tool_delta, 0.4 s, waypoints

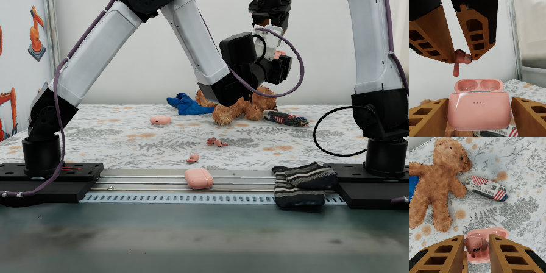R 177 2 998, 19 86 48, 87 8 -49, 22. L 172 58 963, 43 -23 87, 90 19 -39, 60. Camera 263, 0 27 96, 100 0 0

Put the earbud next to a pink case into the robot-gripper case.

R484501511500487502494 L500499500500500500490
